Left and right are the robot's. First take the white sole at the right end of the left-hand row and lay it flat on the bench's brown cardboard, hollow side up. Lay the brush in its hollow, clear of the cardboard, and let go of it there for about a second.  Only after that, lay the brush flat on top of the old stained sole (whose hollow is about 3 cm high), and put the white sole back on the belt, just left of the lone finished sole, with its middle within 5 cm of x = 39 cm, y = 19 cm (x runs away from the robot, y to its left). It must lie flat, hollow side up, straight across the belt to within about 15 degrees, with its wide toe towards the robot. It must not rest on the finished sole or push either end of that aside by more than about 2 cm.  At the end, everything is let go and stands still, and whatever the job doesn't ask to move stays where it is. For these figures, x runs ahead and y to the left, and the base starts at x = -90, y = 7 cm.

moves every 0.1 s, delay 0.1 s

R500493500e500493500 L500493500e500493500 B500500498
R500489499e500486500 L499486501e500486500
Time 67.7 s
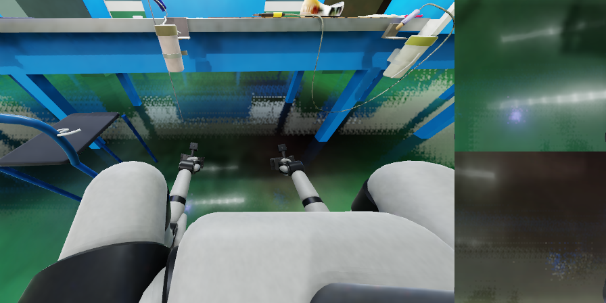C546 R587659378511568573598480504089e578603261 L449657379487566574598521498089e459603262

R500483498e500480500 L499479501e500480500
R499480499e500478500 L499477501e500478500
R500479499e500478500 L499477500e500477500
R499480499e500478500 L499477500e500477500
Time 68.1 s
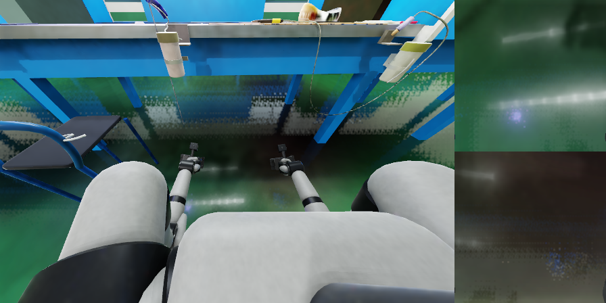C546 R587659378511568573598480504089e578604261 L449657379487566574598521498089e459604262

R500479499e500477500 L499476501e500477500
R500479499e500477500 L499477501e500477500
R500479499e500478500 L499477501e500477500
R500480499e500478500 L499477501e500478500
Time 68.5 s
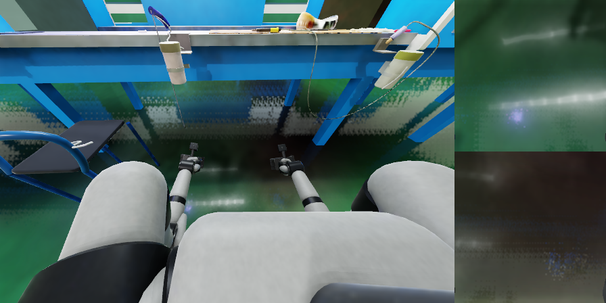C546 R587659378511568573598480504089e578604261 L449657379487566574598521498089e459604262

R500480499e500478500 L499476501e500477500
R500479499e500477500 L499477500e500477500
R500479499e500477500 L499477500e500477500
R500479499e500477500 L499477501e500477500
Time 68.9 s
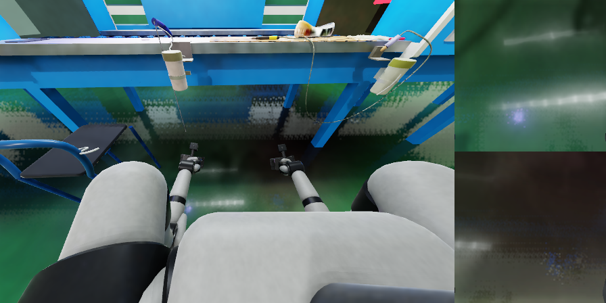C546 R588659378511568573598480504089e578604261 L449657379487566574598521498089e459604262

R500479499e500478500 L498476501e500477500
R500479499e500478500 L499476501e500477500
R500479499e500478500 L499477501e500477500
R500478500e500477500 L499477500e500477500
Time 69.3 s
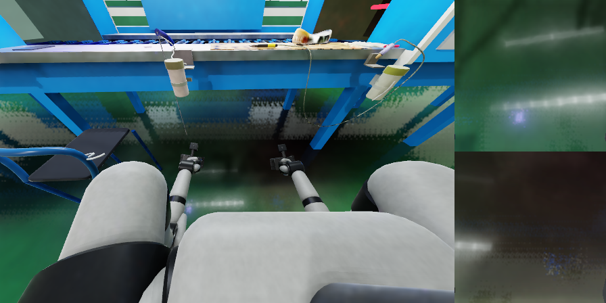C546 R588659378511568573598480504089e578604261 L449657379487566574598521498089e459604262

R500478500e500477500 L499477500e500477500
R499478500e500477500 L499476501e500477500
R500479499e500478500 L499477501e500477500
R499479499e500478500 L498477501e500477500
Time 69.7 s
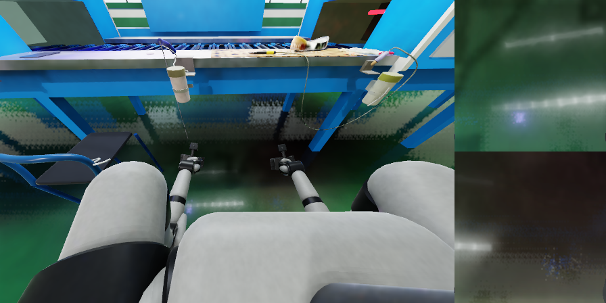C546 R588659378511567573598480504089e578604261 L449657379487566574598521498089e459603262

R499478499e500478500 L499477500e500477500
R499478500e500477500 L499476501e500477500
R499478500e500477500 L499476501e500477500
R499478500e500478500 L499477501e500477500
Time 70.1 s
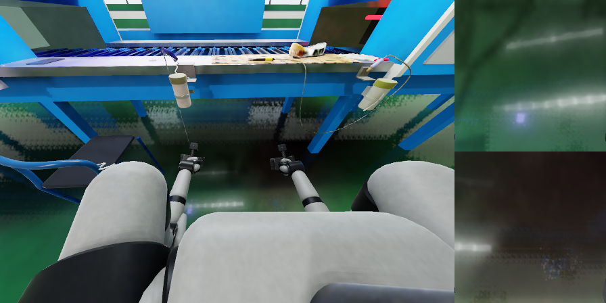C546 R588659378511567573598480504089e578604261 L449657379487566574598521498089e459604262

R499478499e500478500 L498477500e500477500
R499478500e500478500 L499477500e500477500
R499478500e500477500 L499477501e500477500
R499478500e500478500 L499477501e500477500
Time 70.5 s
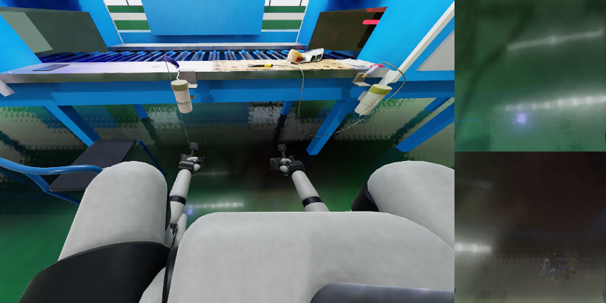C546 R588659378511567573598480504089e578604261 L449657379487566574598521498089e459604262

R499478500e500478500 L499476501e500477500
R499478500e500477500 L499477500e500477500
R500478500e500477500 L499477500e500477500
R499478499e500477500 L499476501e500477500
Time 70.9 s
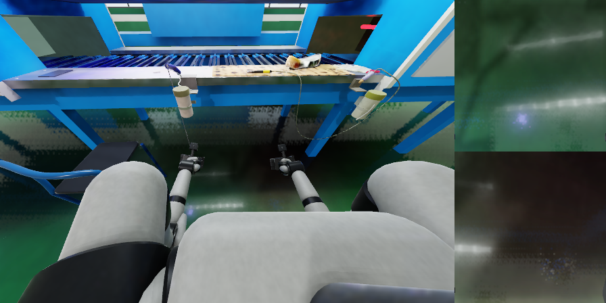C546 R588659378511567573598480504089e578604261 L449657379487566574598521498089e459604262

R499479499e500478500 L499477501e500478500
R499478500e500478500 L499477501e500478500
R499478500e500478500 L498477500e500477500
R499478500e500477500 L498477500e500477500
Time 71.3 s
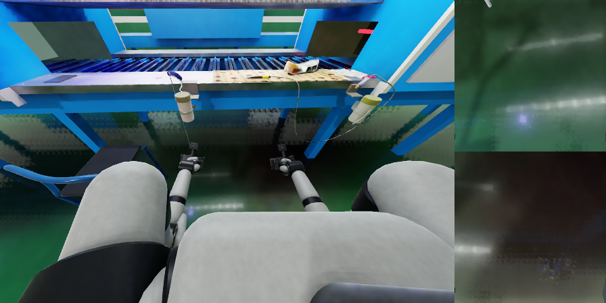C546 R588659378511567573598480504089e578604261 L449657379487566574598521498089e459604262

R499478500e500477500 L499476501e500477500
R499478500e500477500 L500477501e500477500
R499478500e500478500 L500477500e500477500
R499478499e500477500 L499477500e500477500
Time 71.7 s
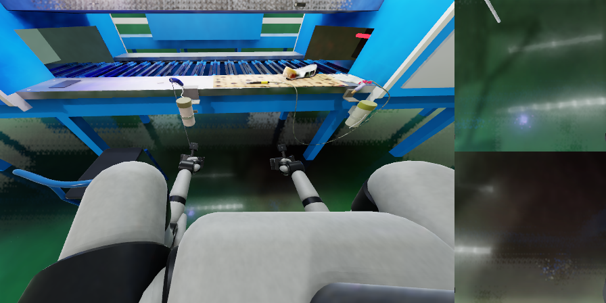C546 R588659378511567573598480504089e578604261 L449657379487566574598521498089e459604262

R499478500e500477500 L499477501e500477500
R499478500e500477500 L499477501e500477500
R499478500e500478500 L499477500e500478500
R499478500e500478500 L500477500e500478500
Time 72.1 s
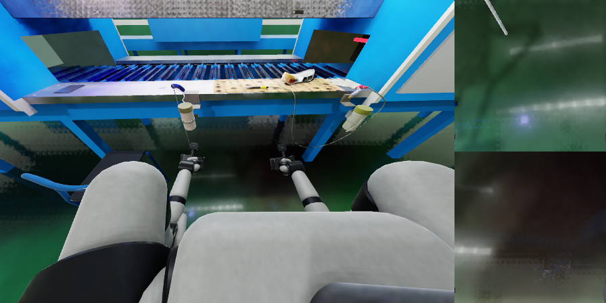C546 R588659378511567573598480504089e578604261 L449657379487566574598521498089e459604262

R499478500e500477500 L500477501e500477500
R499478500e500477500 L499477501e500477500
R499478500e500477500 L499476501e500477500
R499478500e500477500 L500476500e500477500
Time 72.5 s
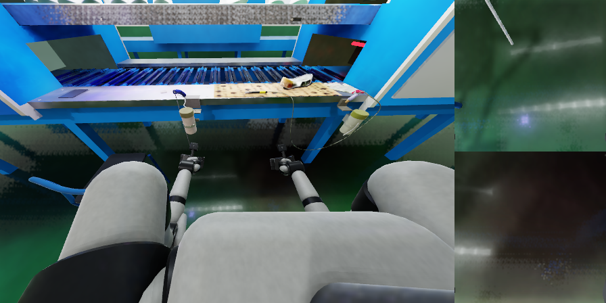C546 R588659378511567573598480504089e578604261 L449657379487566574598521498089e459604262

R499478500e500477500 L499477500e500477500
R499478499e500478500 L499477501e500477500
R499477500e500478500 L500477501e500477500
R499477500e500478500 L499477501e500477500
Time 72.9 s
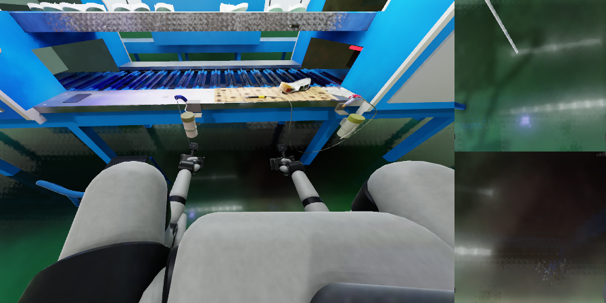C546 R588660377511568573598480504089e578604261 L449657379487566574598521498089e459603262

R500477500e500477500 L499477500e500477500
R500477500e500477500 L500477500e500477500
R499477500e500478500 L500477500e500477500
R499483500e500484500 L499483501e500484500
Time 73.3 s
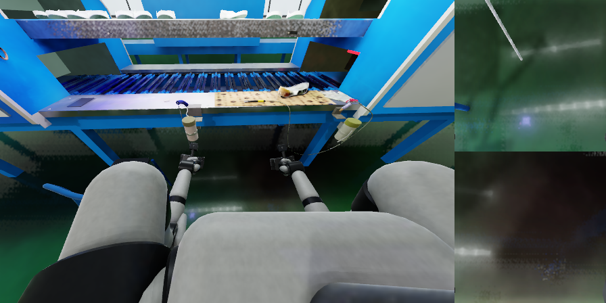C546 R588660377511568573598480504089e578605261 L449657379487566574598521498089e459605262

R499490500e500491500 L499490501e500491500
R499496500e500496500 L499495501e500496500
Re500498500 L499498500e500497500
Re500498500 L500498500e500498500
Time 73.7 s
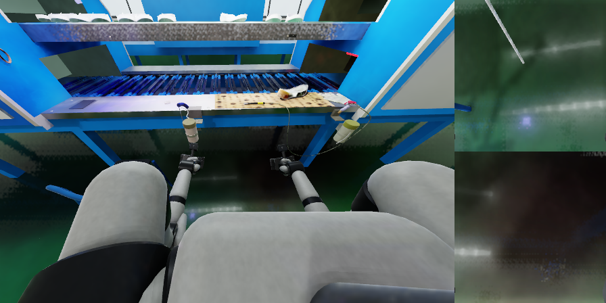C546 R588660377511568573598480504089e578603261 L449657379487566574598521498089e459603262

Re500498500 L500498501e500498500
L499497501
L499498500
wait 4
R500492500e500492500 L500492500e500492500
R500485500e500485500 L501485500e500485500
R500479500e500479500 L501479500e500479500
R500478500e500478500 L500478500e500478500
R500477500e500477500 L499477500e500477500
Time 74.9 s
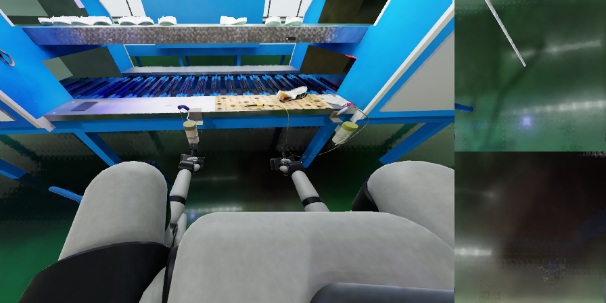C546 R588660377511568573598480504089e578604261 L449657379487566574598521498089e459604262

R500477500e500477500 L500477500e500477500
R500477500e500477500 L500477500e500477500
R500477500e500477500 L500478500e500478500
R500477501e500478500 L500478500e500478500
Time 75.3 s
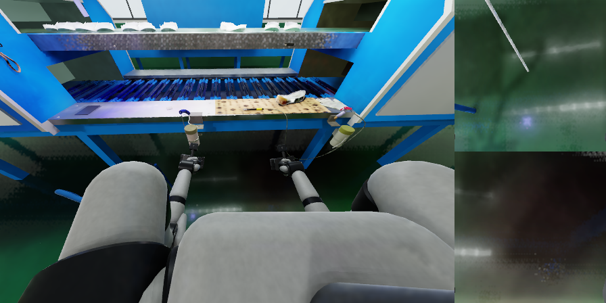C546 R588660377511568573598480504089e578604261 L449657379487566574598521498089e459604262

R500477501e500478500 L500478500e500478500
R500477500e500477500 L500477500e500477500
R500477500e500477500 L500477500e500477500
R500477500e500477500 L500477500e500477500
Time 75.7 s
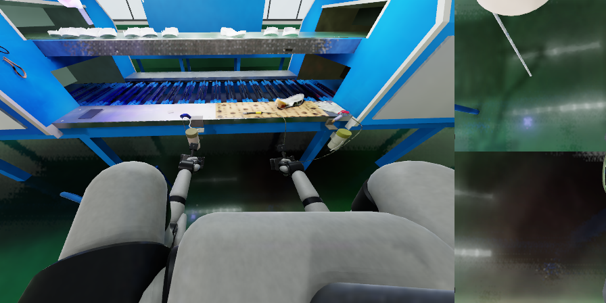C546 R588660377511568573598480504089e578604261 L449657379487566574598521498089e459604262

R500477501e500477500 L500478500e500478500
R500477501e500478500 L499478500e500478500
R500477500e500478500 L499477500e500478500
R500477500e500477500 L500478500e500477500
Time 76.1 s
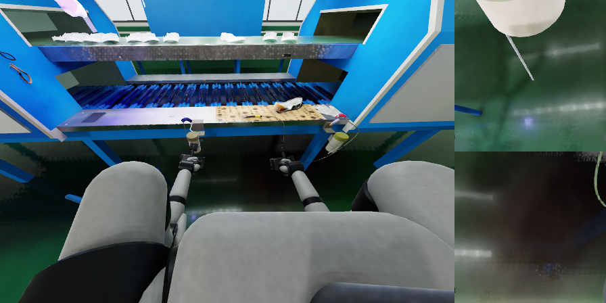C546 R587660377511568573598480504089e578604261 L449657379487566574598521498089e459603262

R500477500e500477500 L501477500e500477500
R500476501e500477500 L500478500e500477500
R501476501e499477500 L500478500e500477500
R501477500e499477500 L500478500e500477500
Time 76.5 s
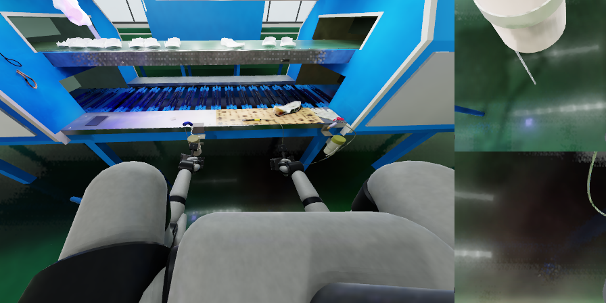C546 R587660377511568573598480504089e578604261 L449657379487566574598521498089e459604262

R501477501e500477500 L500477500e500477500
R500477501e500478500 L500477500e500478500
R500476501e499478500 L500478500e500478500
R500476501e499478500 L500478500e500477500
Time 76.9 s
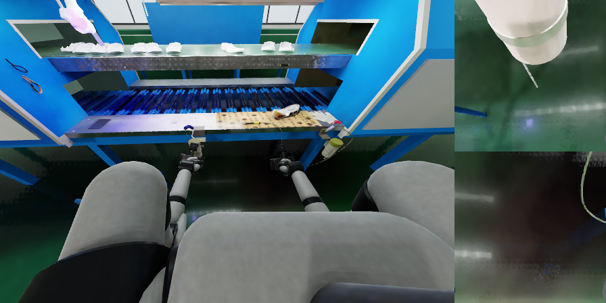C546 R587660377511568573598480504089e578604261 L449657379487566574598521498089e459603262

R501477500e500477500 L499477500e500477500
R501477500e500477500 L499477500e500477500
R501476501e500477500 L500478500e500477500
R501476501e499478500 L500478500e500478500
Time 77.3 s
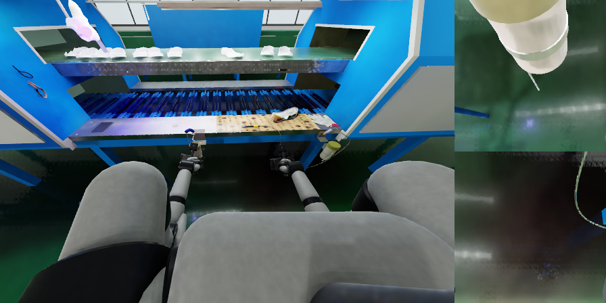C546 R587660377511568573598480504089e578604261 L449657379487566574598521498089e459604262

R500477501e499478500 L499478500e500478500
R501477500e500478500 L500478500e500478500
R501476500e500477500 L500478500e500477500
R501477501e500477500 L500478500e500477500
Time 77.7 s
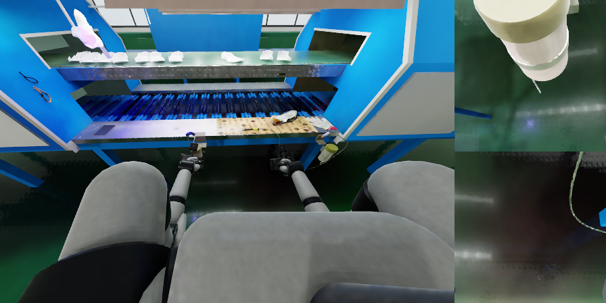C546 R587660377511568573598480504089e578604261 L449657379487566574598521498089e459604262

R501483501e500484501 L500485500e500484500
R501490501e499492500 L500491500e500492500
R500496501e499497500 L499497500e500497500
R500498500e500498500 Le500498500
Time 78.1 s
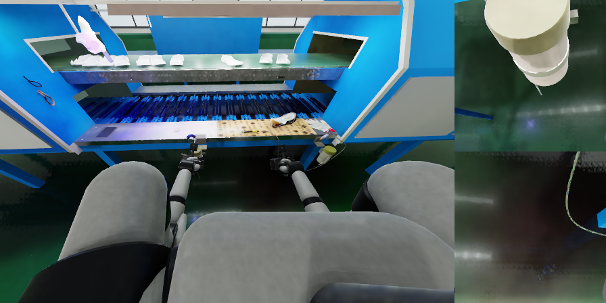C546 R587660377511568573598480504089e579604260 L449656379487566574598521498089e459604262

R501498500e500499500 Le500499500
R501498501
R501498501
R500498500
R500498500
hold
R500498501
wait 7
R496492493499497500500 L496490499501499500500
R492486487498494500500 L491482499
R485476475495488500500 L479465499503497499500
R478477463492483501500 L470455497504496498500
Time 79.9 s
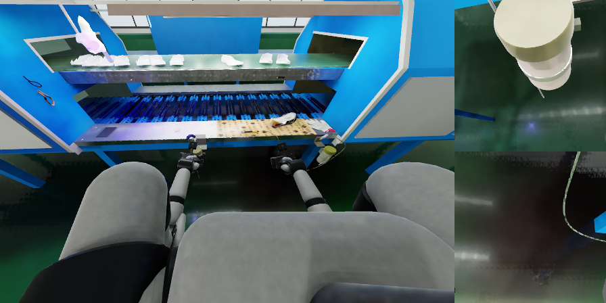C546 R585653374507569572597479511089e584603257 L446650379486565575598521501089e457603260

R474469456491480501500 L466445496505495498500
R473466452490479501500 L467444495505495498500e492498494
R471463451490477501500 L465444494505496498500
R472463450489477500500 L464444494505496497500
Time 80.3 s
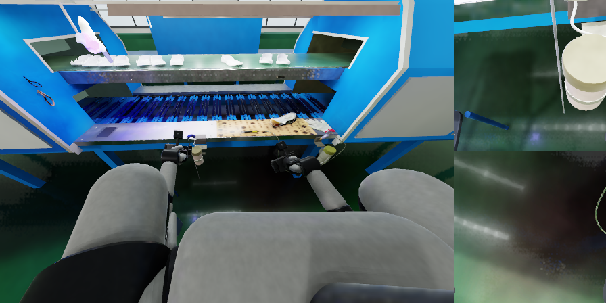C546 R573636355484577561588483544089e600595247 L429625377481559578598518511089e452602258

R473463450489478500500 L462446492505496498500
R471461451490478500500 L461445492505496498500
R471462450490477500500 L459445491505496498500
R477457449490476498500e561321542 L457446491505496498500
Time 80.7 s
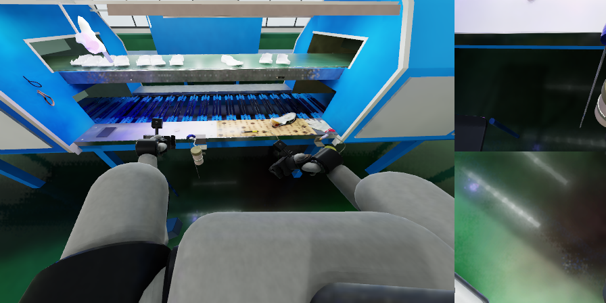C546 R560626340467582547574491567089e614575248 L414607373477555580597514518089e447600259

R486448449490478496500e533325533 L456449489505497498500
R498444455491483494500e507356512 L455450488505497498500
R499450469495488496500e495403497 L454450488505496499500
R493459476496489499500e492437491 L455450489505497499500
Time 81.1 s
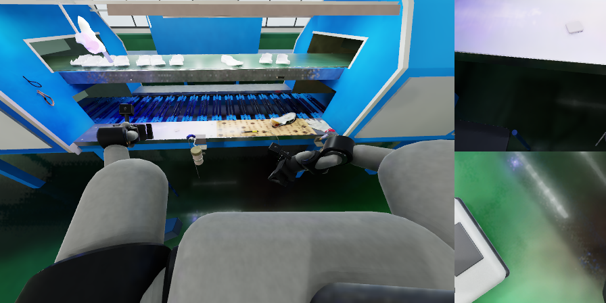C546 R551612322460588526554500584089e624536256 L396587368473549583596511525089e440594261

R499475494500494499500 L454452488505497498500
R501490503 L453451487505496498500
R500500498 L454450487505496498500
R499500498 L454449487505496498500
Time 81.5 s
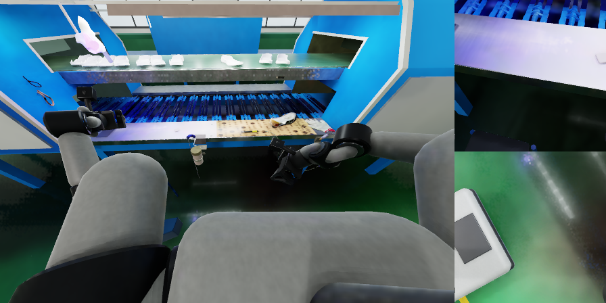C546 R551606321460588525549498587089e623525254 L376569363469545584595507531089e432585263

R499500498 L453448487505496498500
R499500498e495490500 L453448487505497498500
Re495488500 L456451488505497499500
R500492506 L459453489505497500500
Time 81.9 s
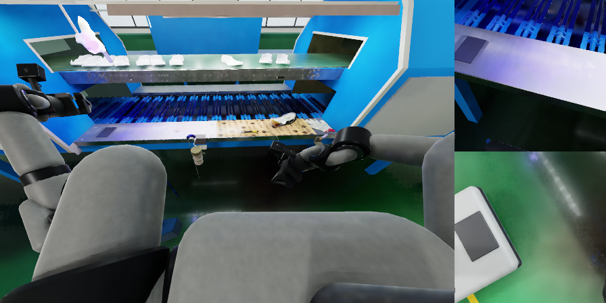C546 R553607320460589523550500586089e622523254 L355550357465541584593502538089e423571266

R498493506 L472463493504498500500
R499500498 L479472493503498499500
R500501498 L490485497
Re496492500 L496493499
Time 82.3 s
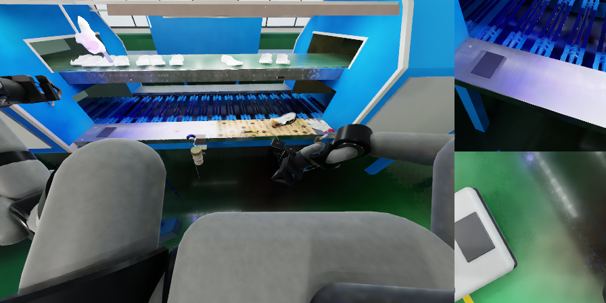C546 R551607319460588523549500587089e622522254 L348541355463538584592500540089e420564267

R500498502e497493500 L501497501
R501496504
R501497502
R501501497 L501498501
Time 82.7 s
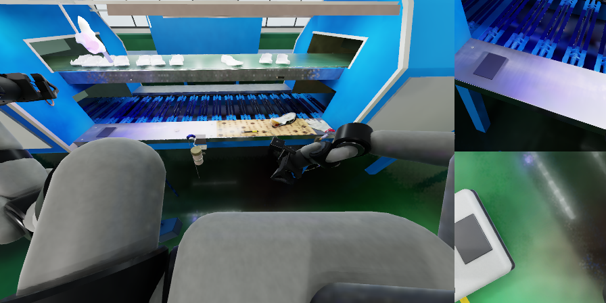C546 R552606321460588525549498587089e621521254 L348541355463538585592500540089e420563267

R501502497
hold
hold
B505499499
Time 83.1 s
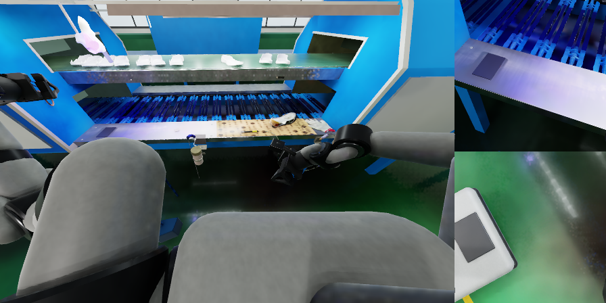C546 R552606320460588524549499587089e621521255 L348541355463538585592500540089e420563268

B510499498
B514499498
B518498497
B519498497
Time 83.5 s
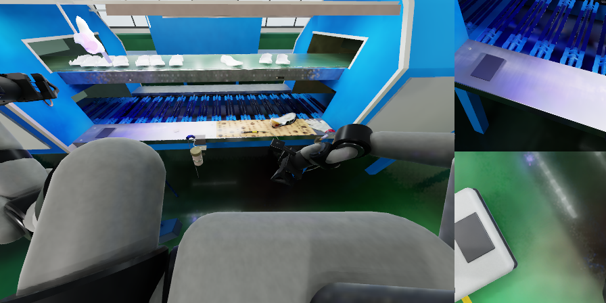C546 R552607320460588524549499587089e621521254 L348541355463538585592500540089e420563267

B519498497
B519498497
B519498497
B519498497
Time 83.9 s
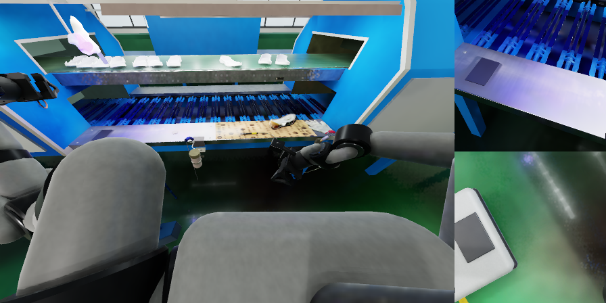C546 R552607320460588524549499587089e621521254 L348541355463538585592500540089e420563267

B519498496
B520498496
B520498496
B520498497
